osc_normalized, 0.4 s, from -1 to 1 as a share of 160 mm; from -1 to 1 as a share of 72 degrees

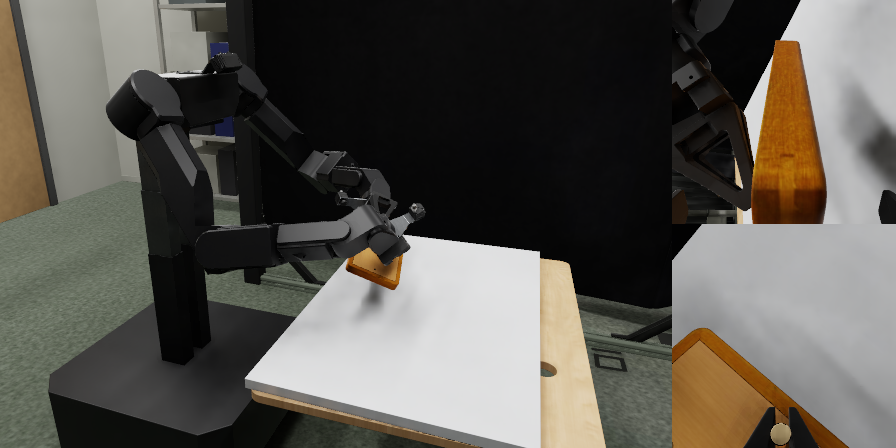R 559 -80 120, 22 76 -62, 68 -57 -46, 6. L 483 -25 135, 22 -93 -31, -45 18 -88, 90. Camera 784 -1146 581, -31 89 -34, 94 33 0

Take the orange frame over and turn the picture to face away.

[0.006, 0.003, 0.005, -0.001, 0.001, 0.000, 1.00, -0.001, 0.002, 0.002, -0.002, 0.001, -0.002, -0.74]
